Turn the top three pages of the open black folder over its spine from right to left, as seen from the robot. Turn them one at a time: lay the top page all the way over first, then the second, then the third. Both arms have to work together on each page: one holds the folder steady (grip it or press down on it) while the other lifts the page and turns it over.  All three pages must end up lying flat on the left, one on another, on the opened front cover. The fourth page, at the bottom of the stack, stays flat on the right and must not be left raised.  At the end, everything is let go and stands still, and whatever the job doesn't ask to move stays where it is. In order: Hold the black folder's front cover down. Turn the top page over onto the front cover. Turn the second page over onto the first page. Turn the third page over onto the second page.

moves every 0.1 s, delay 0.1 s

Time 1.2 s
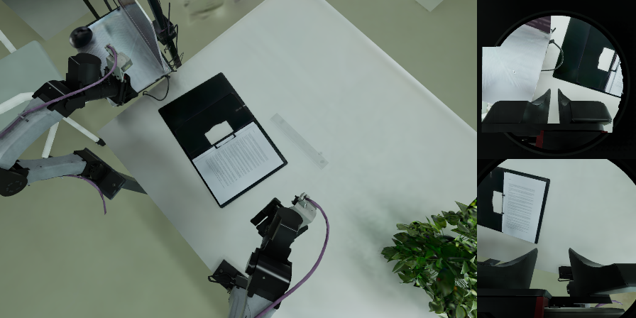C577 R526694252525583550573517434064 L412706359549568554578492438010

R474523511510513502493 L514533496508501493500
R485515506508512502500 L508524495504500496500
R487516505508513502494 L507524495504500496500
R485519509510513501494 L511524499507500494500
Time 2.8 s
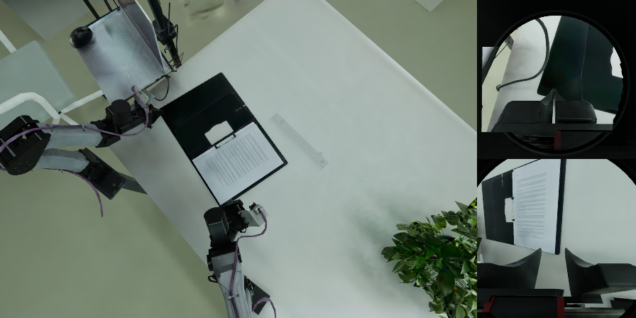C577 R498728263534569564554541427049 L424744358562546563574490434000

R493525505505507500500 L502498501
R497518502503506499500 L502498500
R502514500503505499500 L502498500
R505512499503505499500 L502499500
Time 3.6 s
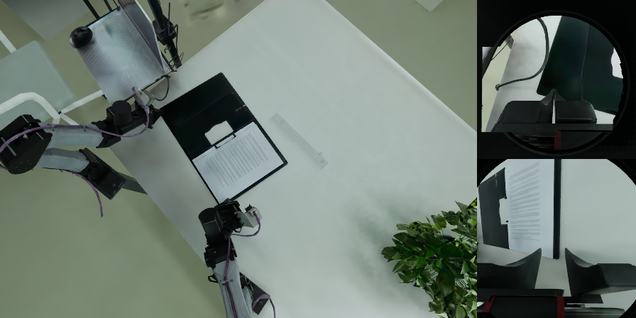C577 R495740264537567565550544426049 L424744358562545564575490434000

R498502508502502499500
R498499509503502499500
R497499510503502499500
R497495510504502499500
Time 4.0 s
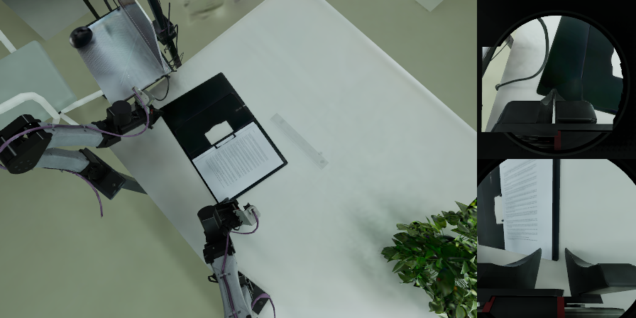C577 R495743265537568563550543425049 L424744358562545564575490434000

R499493509504503499500
R500490509505503500500
R500489509505503500500
R499489509505502500500
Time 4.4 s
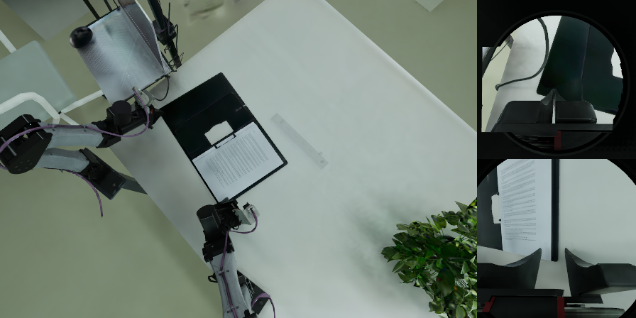C577 R494744265538568563550542424049 L424744358562545564575490434000

R499489509505502500500
R499490508505502500500
R499492506504501500500
R500496503
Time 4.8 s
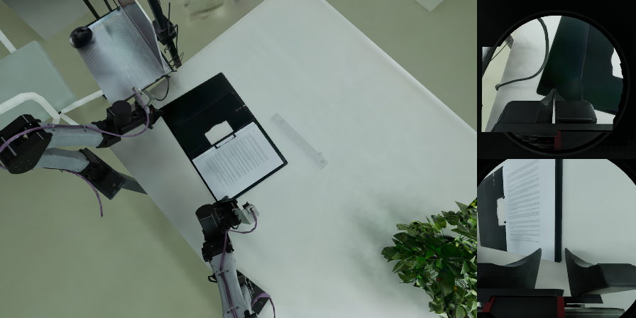C577 R494742266539566564549544425049 L424744358562545564575490434000

R500497502
R500498501
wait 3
R498502503 L501504500
R496506506 L502509499
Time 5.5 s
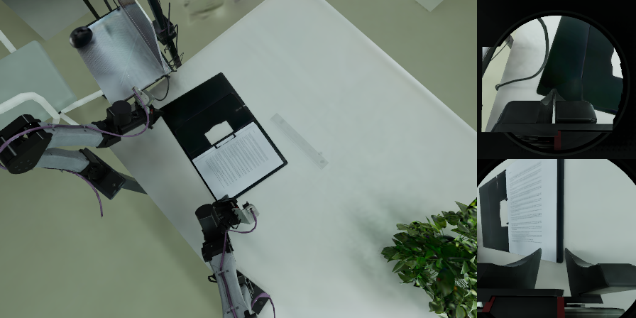C577 R494741267539565565549545426049 L424744358562545564575490434000

R495510507 L500516498
R495513505 L497521497
R497510503 L495519497498500502500
R496509504 L495517497498500502500
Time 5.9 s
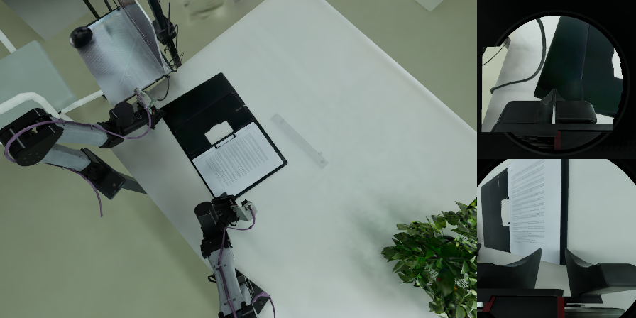C577 R493743270539564566549546426049 L426747359563543564574490434000

R496509505 L496514497
R497509503 L496513497
R497509503 L495512496498500503500
R497508504 L494511496498500503500
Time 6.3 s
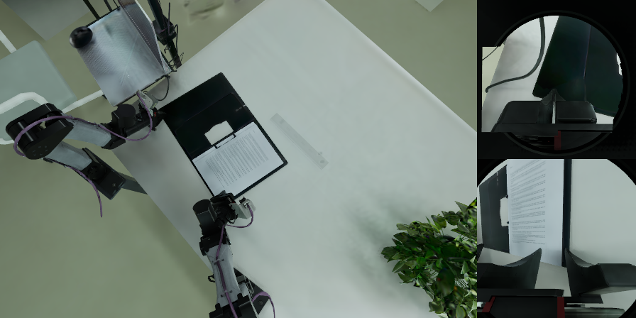C577 R492745272539564566550546426049 L426751358563544564574490434000

R497507503 L495509496
R497506503 L494510495498500502500
R496505503 L493511494497500503500
R497505503 L493511494497500503500
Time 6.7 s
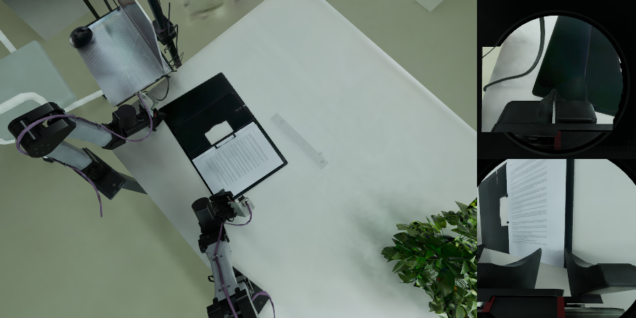C577 R490746273539564566550546426049 L425752358563544564574490434000

R498504501 L493511494497500503500
R498503501 L493511494497500503500
R498502501 L493511494497500504500
R498502501 L493511494497500504500
R498502501 L493510494497500503500
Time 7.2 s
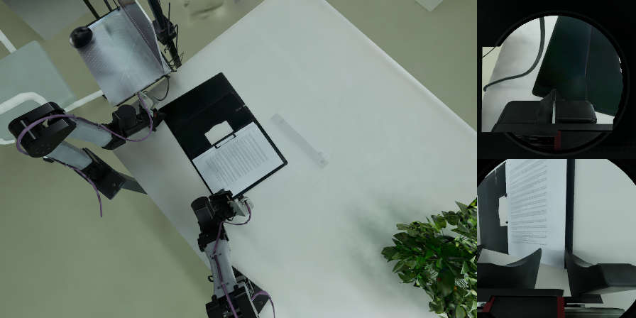C577 R490746273539564566550545426049 L425752358563544564574490434000

R498502500 L493510494497500503500
L493510495497500503500
L493510495497500503500
L494509495497500503500
